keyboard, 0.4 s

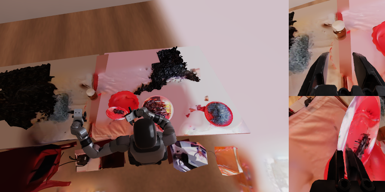R -175 1101 411, -81 58 -3, -40 -52 75, 3. L -452 969 400, -12 51 85, 98 21 1, 36. Camera 1223, -2 88 47, 100 2 0

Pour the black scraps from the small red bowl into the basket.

R> d6 r9 w13 k13 j6 x3
